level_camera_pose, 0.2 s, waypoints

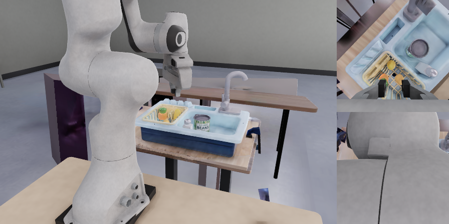R 25 296 949, 0 100 0, 36 0 -93, 27. Camera 467, 0 37 93, 100 1 0
R506574487500600500536500407027

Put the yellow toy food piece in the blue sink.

R507579490500600499530499405028
